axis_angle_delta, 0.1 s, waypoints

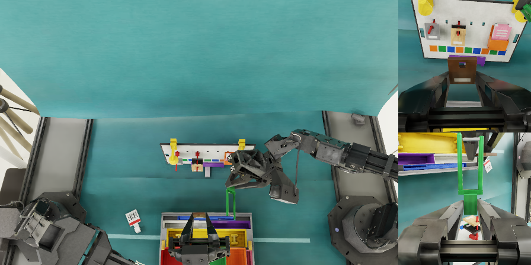R 81 -70 229, -32 63 -71, 4 76 65, 15. L 10 16 161, 98 0 -22, 2 -100 7, 30. Camera -147 -4 1031, 42 3 -91, 2 -100 -2

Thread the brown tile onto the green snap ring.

right position: -0.2 4.3 -2.2; rotation: 0.07 -0.49 0.87 1.6; gripper: 0.0
left position: -5.2 -3.3 1.0; rotation: -0.51 -0.72 -0.47 1.6; gripper: 1.8
